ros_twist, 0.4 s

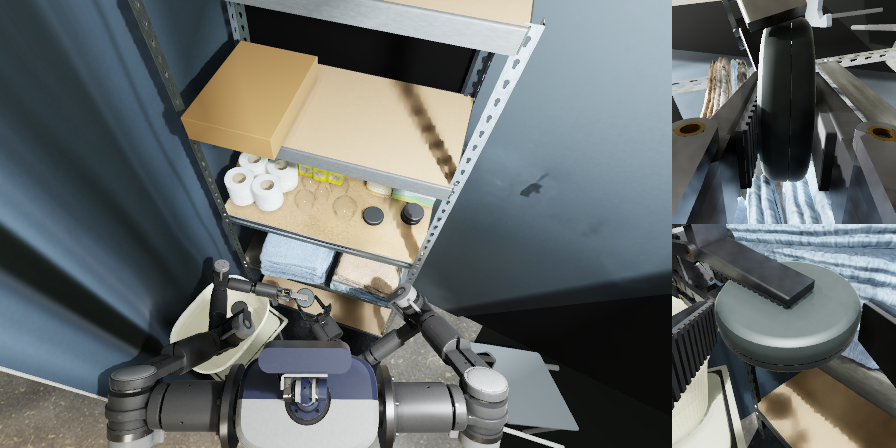R 434 43 -277, 82 54 -18, 54 -84 -5, 71. L 448 57 -277, -13 -98 -17, 15 15 -98, 20. Camera -103 -34 1136, 54 -2 -84, 0 -100 3

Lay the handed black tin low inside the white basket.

right_twist: {linear: {x: -0.008, y: -0.003, z: -0.001}, angular: {x: 0.00, y: 0.00, z: 0.00}}
right_gripper: {position: 0.075}
left_twist: {linear: {x: 0.000, y: 0.001, z: 0.001}, angular: {x: 0.00, y: 0.00, z: 0.00}}
left_gripper: {position: 0.013}
